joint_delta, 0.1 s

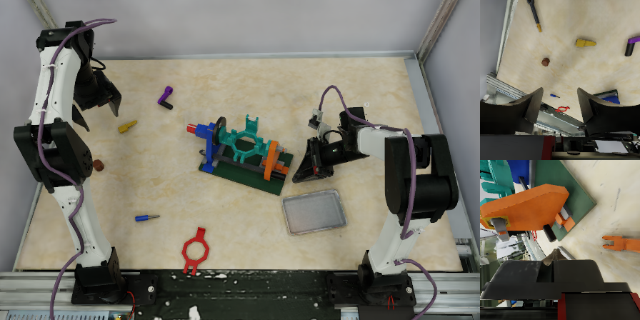R joints 5 103 54 -28 -53 0, 280 -146 53, 6 82 -57, 22 -57 -79, 0. L joints 6 124 127 -88 -10 -33, 400 362 165, 6 19 -98, 64 -76 -11, 76. Camera -167 -35 953, 49 4 -87, 1 -100 -4

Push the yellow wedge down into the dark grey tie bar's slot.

R500500500500500500501 L545484454544576201508
